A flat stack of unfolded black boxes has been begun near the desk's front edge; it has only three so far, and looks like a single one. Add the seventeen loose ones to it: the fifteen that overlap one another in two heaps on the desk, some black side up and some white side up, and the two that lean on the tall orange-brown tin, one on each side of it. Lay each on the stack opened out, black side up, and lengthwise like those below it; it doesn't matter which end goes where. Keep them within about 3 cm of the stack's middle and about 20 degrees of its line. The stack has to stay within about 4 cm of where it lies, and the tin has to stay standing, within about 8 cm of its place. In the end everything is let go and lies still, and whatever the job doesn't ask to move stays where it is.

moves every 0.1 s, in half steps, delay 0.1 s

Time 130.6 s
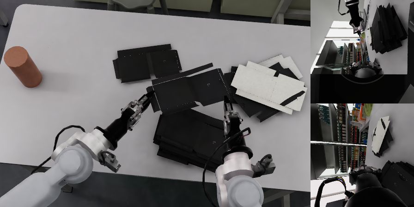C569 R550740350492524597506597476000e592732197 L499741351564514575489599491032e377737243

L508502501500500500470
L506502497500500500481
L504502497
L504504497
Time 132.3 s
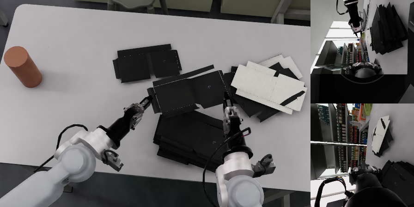C569 R550740350492524597506597476025e592731195 L500741352564514575489599491001e378737244

L498496502
hold
R505498477
R509494452
R510484442
R510476444
R531494475500504502500 L499496496500510500500
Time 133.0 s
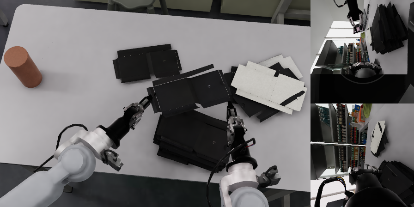C569 R552738340492525597506597476025e594727189 L500741352564514575489599491001e378737244

R551520502501508506500e493500479 L497494494500518502500
R563534513499508506500 L488492500502518502500
R565538515499508506500 L485494496504520501500
R567534516499506504500 L484498490504524501500
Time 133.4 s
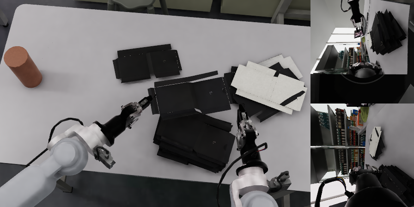C569 R561741341494524597501597476025e595726185 L501739350573514567488599493001e374733245

R567536514499506504500 L480500491502524502500
R567538514499506504500 L481500493502522502500
R565544515499506504500 L480500491504522501500
R563544515499506504500 L482500491504522501500
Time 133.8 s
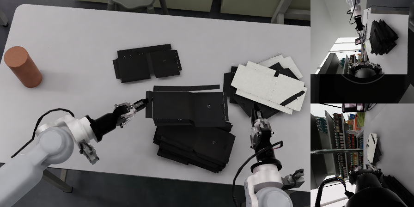C569 R573748344497525597497597475025e594726184 L499738346584512553487599498001e369728248

R561542515501506504500 L483500492502522502500
R555540514501506504500e485518506 L485500492502522502500
R546538511499506504500e485518508 L485502494502518502500
R538528510501506504500 L487504496500514502500
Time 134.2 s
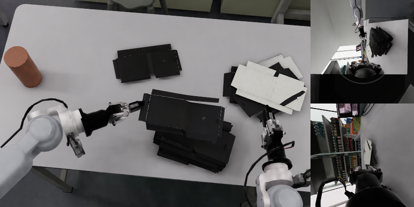C569 R584757346499525597494597475025e593728185 L496737343592511538486599503001e367724251

R523512507 L492504499500508502500
R511516504 L496506501500506500500
R505518503 L497510496500508500500e492480517
R503524504 L498510498500508500500e491476520
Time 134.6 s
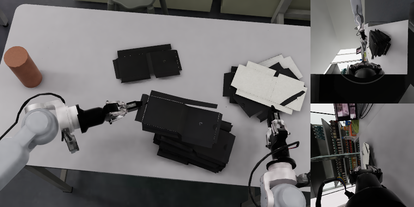C569 R588761347501525597492597475025e591730186 L495737343594511532487599504001e367722253

R500520502 L496510499500506502500
R500516502500502502500 L496508499500504502500
R502516502 L496508499500504500500
R501514504 L496508499500506500500e492478517
